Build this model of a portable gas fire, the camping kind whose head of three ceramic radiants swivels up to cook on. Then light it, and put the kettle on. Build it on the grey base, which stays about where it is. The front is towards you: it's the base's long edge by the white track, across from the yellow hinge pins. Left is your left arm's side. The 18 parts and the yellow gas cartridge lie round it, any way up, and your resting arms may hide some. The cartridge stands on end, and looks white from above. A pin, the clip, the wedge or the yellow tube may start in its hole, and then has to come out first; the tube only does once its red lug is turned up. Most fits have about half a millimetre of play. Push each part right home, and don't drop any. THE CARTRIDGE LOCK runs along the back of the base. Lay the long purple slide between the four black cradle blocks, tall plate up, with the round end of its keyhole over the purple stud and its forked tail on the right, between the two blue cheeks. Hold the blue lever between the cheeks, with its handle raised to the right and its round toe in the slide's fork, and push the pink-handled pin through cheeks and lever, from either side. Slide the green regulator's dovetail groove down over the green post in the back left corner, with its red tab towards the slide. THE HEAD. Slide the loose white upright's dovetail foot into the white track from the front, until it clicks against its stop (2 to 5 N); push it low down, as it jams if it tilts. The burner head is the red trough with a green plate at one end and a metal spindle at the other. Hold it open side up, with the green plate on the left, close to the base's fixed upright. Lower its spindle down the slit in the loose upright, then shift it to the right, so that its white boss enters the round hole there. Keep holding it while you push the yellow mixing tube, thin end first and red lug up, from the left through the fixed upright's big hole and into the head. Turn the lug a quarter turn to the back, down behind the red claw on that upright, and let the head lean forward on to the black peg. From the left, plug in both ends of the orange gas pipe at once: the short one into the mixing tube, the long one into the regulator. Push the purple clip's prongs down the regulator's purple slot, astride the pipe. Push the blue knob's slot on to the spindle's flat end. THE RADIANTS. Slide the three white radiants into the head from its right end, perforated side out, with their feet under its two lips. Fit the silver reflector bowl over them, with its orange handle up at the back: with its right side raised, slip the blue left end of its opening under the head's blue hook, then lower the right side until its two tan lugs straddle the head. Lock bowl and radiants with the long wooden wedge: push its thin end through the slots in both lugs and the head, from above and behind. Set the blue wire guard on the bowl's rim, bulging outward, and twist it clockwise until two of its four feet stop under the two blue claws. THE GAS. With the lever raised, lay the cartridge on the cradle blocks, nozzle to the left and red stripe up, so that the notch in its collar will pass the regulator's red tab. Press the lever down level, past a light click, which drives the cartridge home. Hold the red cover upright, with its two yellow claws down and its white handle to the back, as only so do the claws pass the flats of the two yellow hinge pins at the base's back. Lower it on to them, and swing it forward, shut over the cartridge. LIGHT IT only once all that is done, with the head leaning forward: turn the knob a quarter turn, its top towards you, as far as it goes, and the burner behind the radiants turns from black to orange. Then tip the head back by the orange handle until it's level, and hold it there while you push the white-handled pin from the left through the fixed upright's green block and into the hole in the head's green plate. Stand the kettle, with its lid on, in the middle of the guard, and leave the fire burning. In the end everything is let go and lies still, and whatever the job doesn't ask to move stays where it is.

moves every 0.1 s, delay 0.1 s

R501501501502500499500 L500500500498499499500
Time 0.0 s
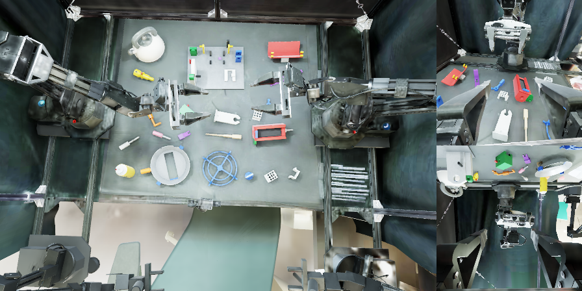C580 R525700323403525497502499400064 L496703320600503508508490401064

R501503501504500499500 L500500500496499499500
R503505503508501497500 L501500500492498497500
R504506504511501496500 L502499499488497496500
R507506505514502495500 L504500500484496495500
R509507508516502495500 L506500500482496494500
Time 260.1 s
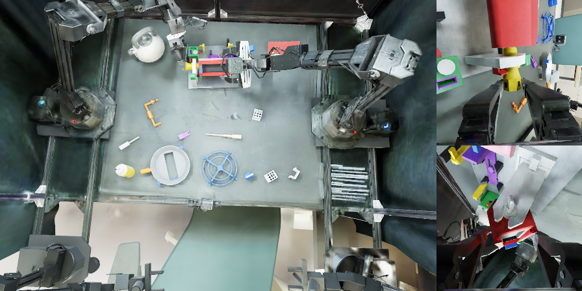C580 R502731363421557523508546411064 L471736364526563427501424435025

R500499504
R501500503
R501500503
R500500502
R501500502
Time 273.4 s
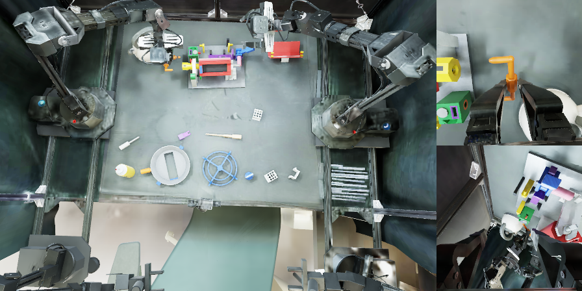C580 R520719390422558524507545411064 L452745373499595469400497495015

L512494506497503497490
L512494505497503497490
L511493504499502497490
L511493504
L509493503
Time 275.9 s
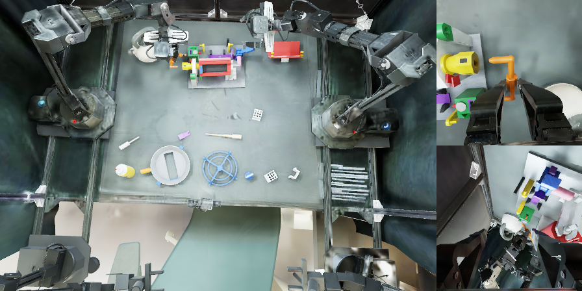C580 R520719390422558524507545411064 L458743374501594466400501499015

L500502500
L500502500
L500502500
L500502499
hold
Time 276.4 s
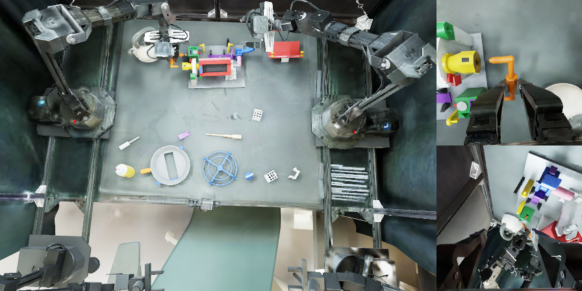C580 R520719390422558524507545411064 L458743374501594466400501499015

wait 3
L499501500
L500501500499499500490
L501501501
L502501501
L503500501
L503500501
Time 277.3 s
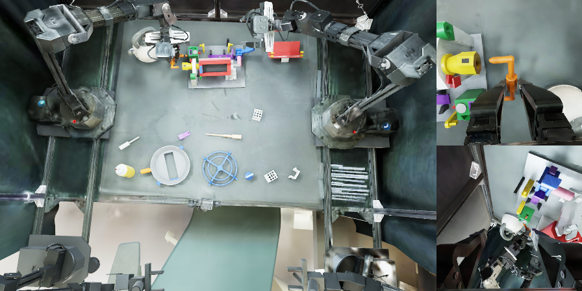C580 R520719390422558524507545411064 L458743374500594465400500498015

L503499502
L502499501
L502499501
L502498501
L501498501
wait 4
L501498500
L501499501
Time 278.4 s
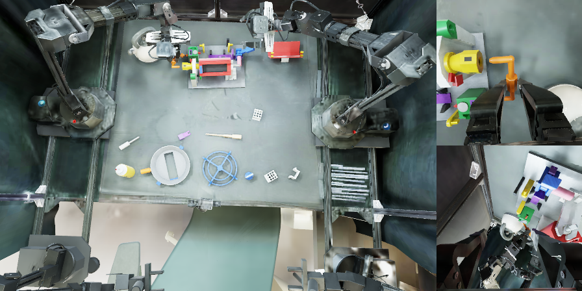C580 R520719390422558524507545411064 L459743374501594465400500498015

L501499501
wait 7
L500500499
L501500499
L502500500
L503500499
L504501499
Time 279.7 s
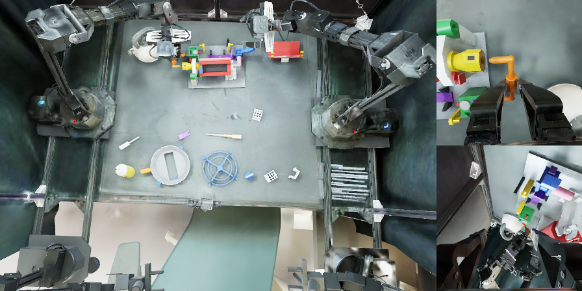C580 R520719390422558524507545411064 L460743374501594466400500497015

L505501499
L506501500
L507501500
L509501499
L510500499
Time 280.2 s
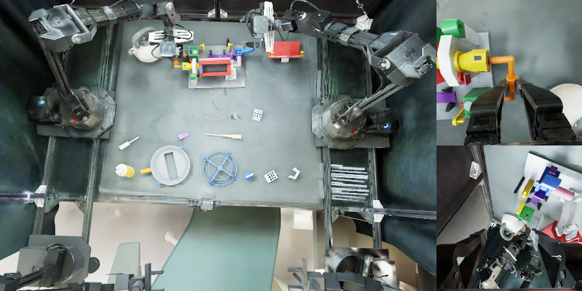C580 R520719390422558524507545411064 L462743374501594465400500497015

L508499500
L507500500500501500490
L507501499
L505500499
L504500499
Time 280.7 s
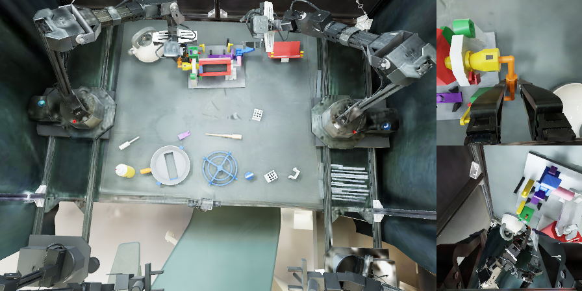C580 R520719390422558524507545411064 L465743374501594465400500498015

L503499500
L502500499
L503500499
L503500499
L502500499
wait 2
L502500499
L502500499
L502500499
L502500499500501499515
L502500499500501499515
L501500499500500500512
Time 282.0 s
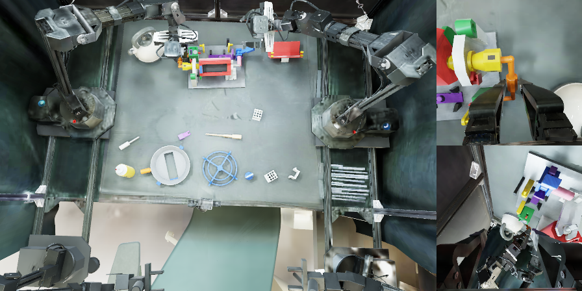C580 R520719390422558524507545411064 L466743374501594466400500499022

L496500502
L496500503
L496501503
L496501503
L497501503
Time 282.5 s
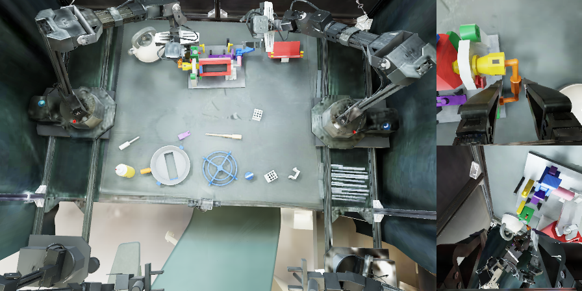C580 R520719390422558524507545411064 L467743373501594466400500500028

L498500502
hold
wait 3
L500496501
L499493502
L500483504500502499500
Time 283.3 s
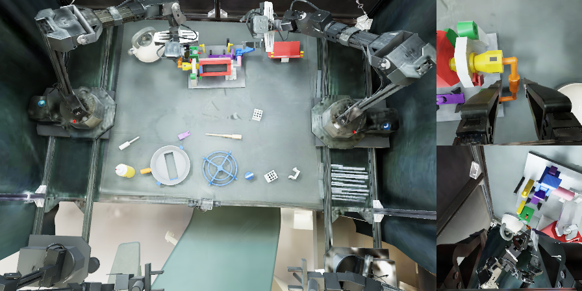C580 R520719390422558524507545411064 L466743374500594465400499499028

L500475506501504499500
L501468502503508497500
L502463496505513496500
L504466482507517495509
L507471469507521495509
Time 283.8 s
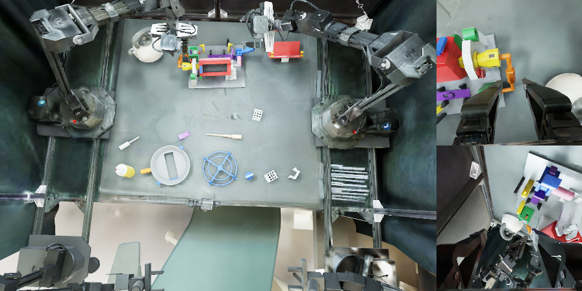C580 R520719390422558524507545411064 L465735376498594466400500505028

L508481458507521495505
L504491454506519497500
L502496460505515497500
L502500461504514498500
L502502461504513498500
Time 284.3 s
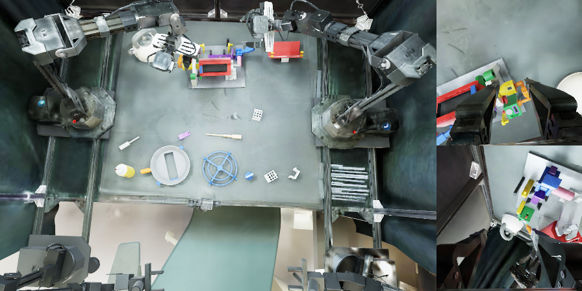C580 R520719390422558524507545411064 L468727359496597477406504534036

L502504462504513498500
L502506460504513498500
L502508459504512498500
L501508462503511498500
L501509461503512498500
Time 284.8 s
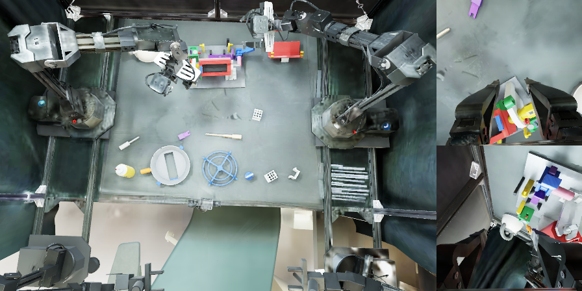C580 R520719390422558524507545411064 L470730343496598483414505550036

L501510461503512498500
L501510464504511498500
L501513463504512498500
L501515462504513498500
L501515465504512498500
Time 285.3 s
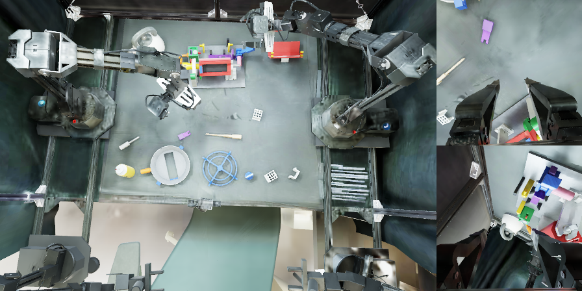C580 R520719390422558524507545411064 L471734327497599488423505564036

L500517467504513499500
L499519472504512499500
L498519476504512499500
L498516480503510500500
L498514485503509500500
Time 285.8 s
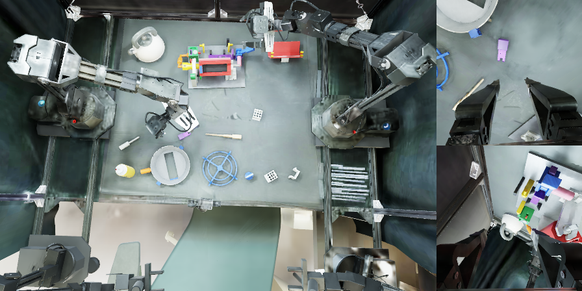C580 R520719390422558524507545411064 L473739314499600494436504577036

L497513488503508500500
L497512490503508500500
L497512492502508500500
L496511492502507501500
L496510494502506501500
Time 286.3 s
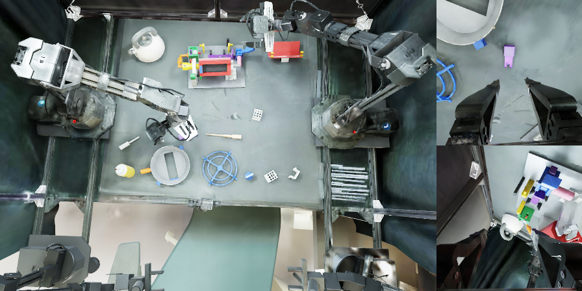C580 R520719390422558524507545411064 L473743310501600497443503582036

L495510494502506501500
L496511495502507500500
L495509497502506501500
L495507498501504501500
L495505499
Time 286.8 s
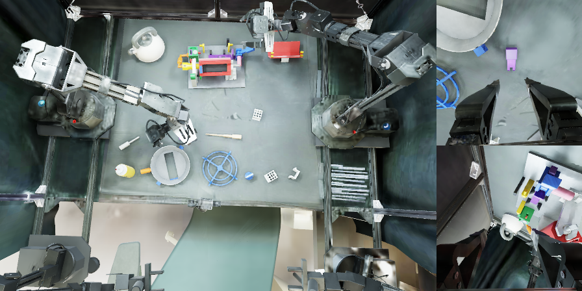C580 R520719390422558524507545411064 L473745308502600499448502586036

L495505499
L495504499
L495504498
L496503498
L498502499
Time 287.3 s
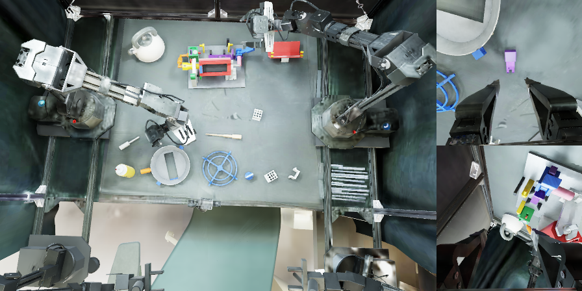C580 R520719390422558524507545411064 L473746308501600499449501586036

hold
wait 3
L500503500
L501504500501501500500
L500510500501502501500
L501513499
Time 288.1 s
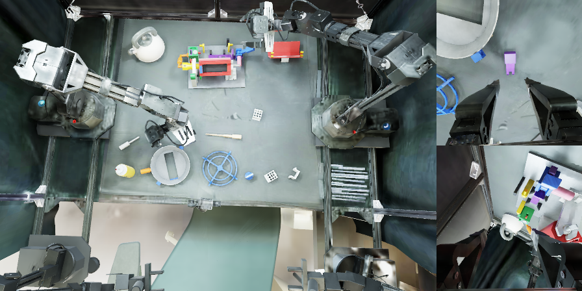C580 R520719390422557524507545411064 L472747308501600500451500587036

L500515499500502500500
L500514500
L500512500
L500509500
L500508500500501500494
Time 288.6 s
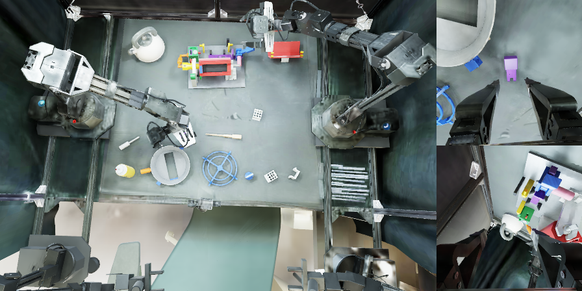C580 R520719390422557524507545411064 L472753308501600500453500588036

L499508501500501500494
L500507501
L500506501
L500504500
L499503500
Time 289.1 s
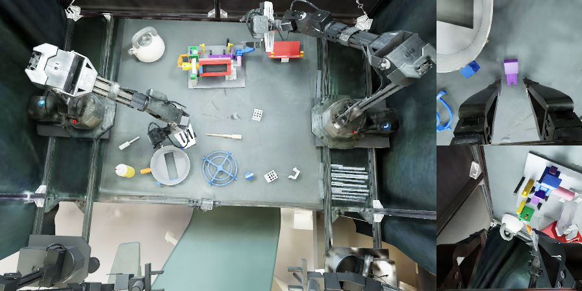C580 R520719390422557524507545411064 L472756308501600500454500589031

hold
hold
hold
hold
L500500501500499500469
L500500500500499500469
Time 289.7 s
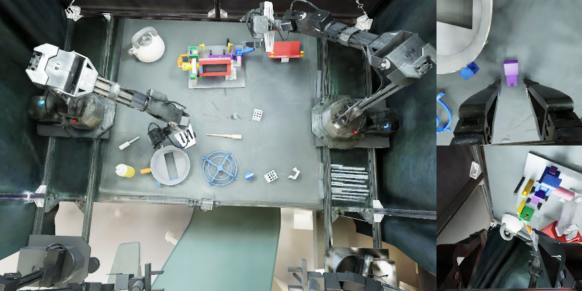C580 R520719390422557524507545411064 L472756308501600500454500589024

L500500500500500500483
L500500500500500500487
L500500500500500500487
L500500500500500500487
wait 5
R502499499501499499500 L500500500499498501490
R503498498502498498500 L500499500498496501490
R505495496504495496500 L502497500495491501490
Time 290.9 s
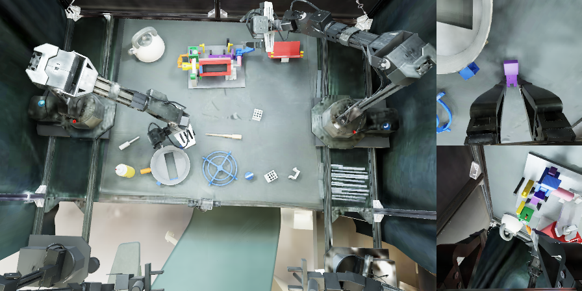C580 R521720390422558523508546411064 L472756308500600500453500588015

R507490494507493495500 L504495501493486501490
R509485491510490493500 L506491503491481501490
R510483489511489492500 L509487505489479501490
R510482485512488491500 L514481507488478500490
R508482482512488491500 L516477508488478500490
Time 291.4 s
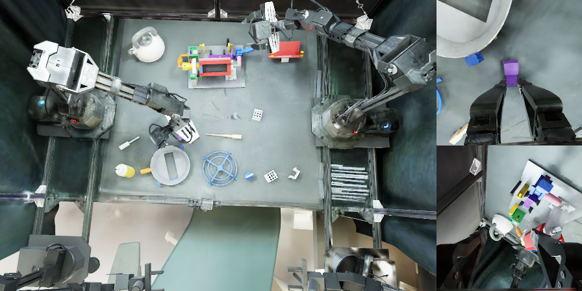C580 R524717386426564520524552418064 L472755308497599488435507575015

R506482478513488491500 L519472509489478500490
R505482475513487490500 L521467510489478499490
R505482472512487490474 L522464511488478498490
R503482471512488490474 L522463512488478498490
R502482470513488491485 L523462512489478498490
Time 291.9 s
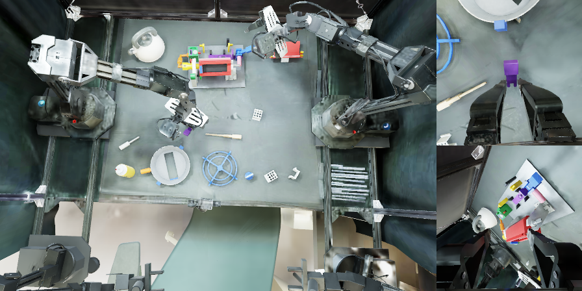C580 R526711376433572518546559434047 L477747312499596472414514549015

R501482468513487491500 L523460512489478499490
R500482467512487491500 L524459513489478498490
R499482467512488490500 L523459514489478498490
R498482466513488490500 L523459514489478498490
R497483465513487491500 L523458513489478498490
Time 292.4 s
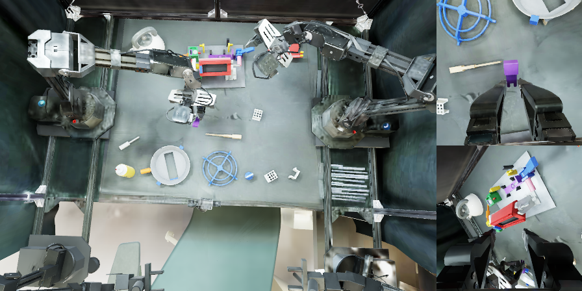C580 R526704361442579518566559454039 L484735317507591459402515516015

R496484465513487491500 L521460512489479497490
R495485465512488491500 L521461512489479497490
R493485465512488491500 L520463512489479497490
R493485466512488491500 L518464511489478497490
R491487467512488491500 L516467510489478497490
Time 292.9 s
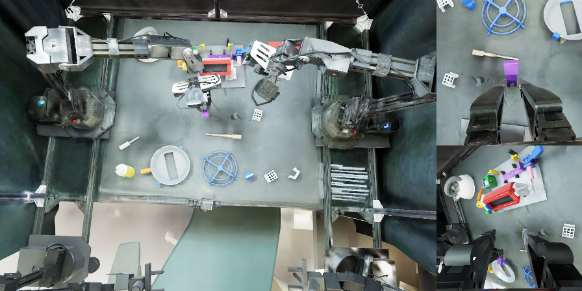C580 R524698345450584522581554477039 L490725321519584449402511482015

R490491468512488490500 L515469509489478497490
R488493469512488490500 L513474507490480497490
R488494469512488490500 L510479505491482498490
R486496471512488490500 L506485504493486498490
R486497473512488490500 L504486503495490498490
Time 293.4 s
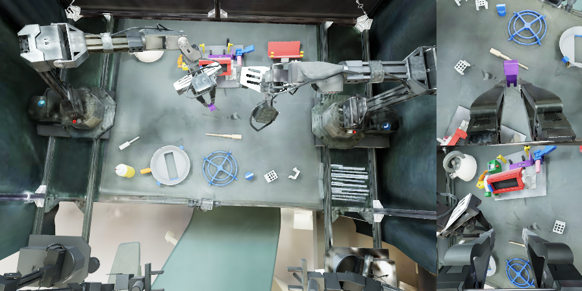C580 R519694330459587527591542502039 L495718323533577446412505453015

R485499475512488491500 L503488503497494497490
R485500476513488491500 L502489502498497497490
R483502479513487490500 L502489503499498497490
R482503481512487490500 L502490503499498498490
R482505485512488490500 L502489503499498497490
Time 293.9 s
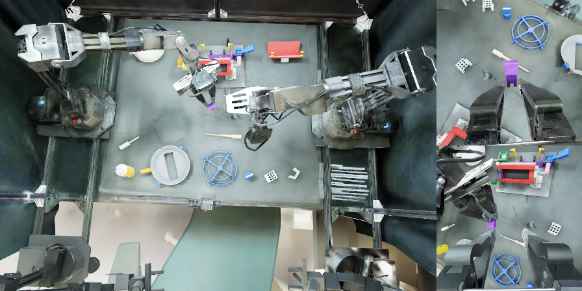C580 R513694319467588535594526524039 L495717323536575445414504448015

R481507488512488491500 L502491503
R482509492512488491500 L502494501
R483510495511489492500
R486508498508492494500
R488507500507493496500
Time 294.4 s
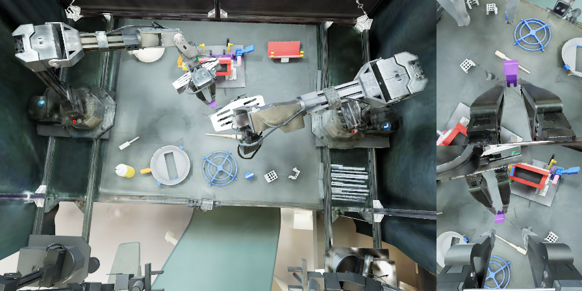C580 R505698315473586543590507542039 L496715324539574445415505447015

R490505501506494497500
R491504501506495497500
R492504501505495497500
R494503501504496498500
R494502502504496498500
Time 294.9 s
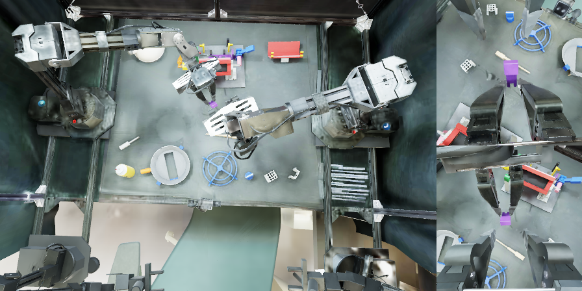C580 R502701315475585546588500548039 L496715324539574445415505447015

R494502502504496498500
R495501502503496498500
R497499502502498499500
R498498501
R499498501
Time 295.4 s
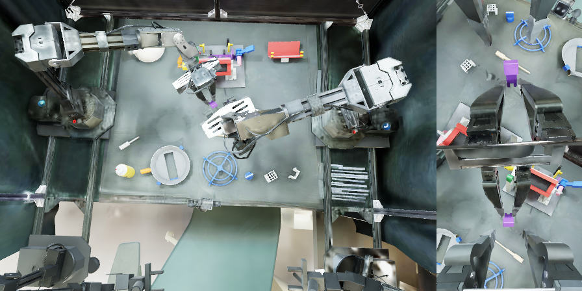C580 R500702315476585548586496551039 L496715324539574445415505447015

R499498502
R499498502
R499498502
R500498501
hold
